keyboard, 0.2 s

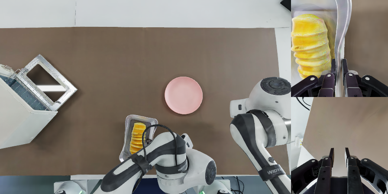R 445 719 -61, 29 87 -41, -49 50 71, 25. L 21 782 -127, -50 86 12, 85 52 -13, 12. Camera 846, 0 99 11, 100 0 0

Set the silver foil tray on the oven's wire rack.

-
